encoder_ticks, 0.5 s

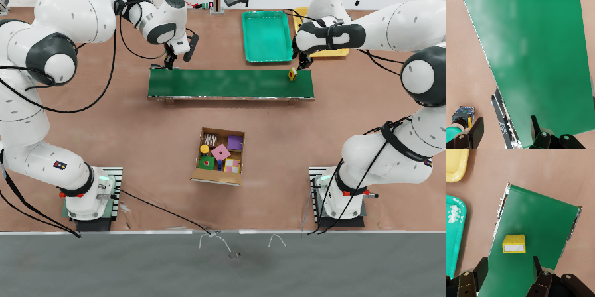R joints -17 5 36 -131 -4 136 94, 499 -356 181, 1 1 -100, -95 -30 -1, 60. L joints -18 28 -19 -104 24 124 57, 535 201 135, 4 19 -98, -96 29 2, 62. Camera -224 -12 1124, 33 -2 -95, -1 -100 1
1849,2110,2458,562,2001,3598,3117,60,1848,2368,1832,865,2322,3462,2697,62

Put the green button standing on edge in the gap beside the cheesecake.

1849,2110,2458,562,2001,3598,3117,60,1923,2458,1823,992,2263,3465,2852,62
